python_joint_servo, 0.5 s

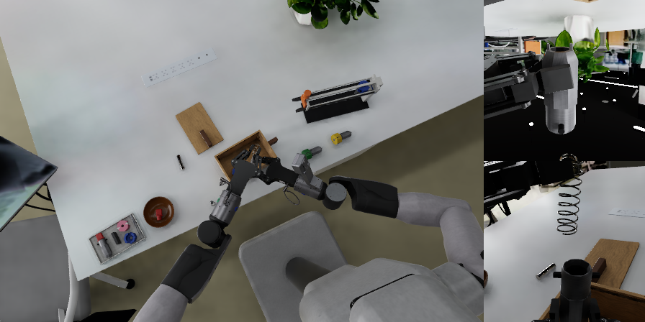R joints 16 36 -58 -106 48 0 -16, 449 46 155, 74 65 -18, 61 -76 -23, 25. L joints -70 62 104 -110 110 25 -2, 467 46 274, 63 -78 0, 77 63 -2, 14. Camera 283 172 1120, 20 -9 -98, -41 -91 0
right.servo_j([0.281, 0.625, -1.010, -1.842, 0.831, -0.004, -0.274])
right.gripper.move(0.025)
left.servo_j([-1.214, 1.091, 1.808, -1.913, 1.922, 0.443, -0.036])
left.gripper.move(0.014)

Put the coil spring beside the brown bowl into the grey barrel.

right.gripper.move(0.012)
left.servo_j([-1.168, 1.055, 1.823, -1.876, 1.979, 0.522, -0.058])
left.gripper.move(0.000)
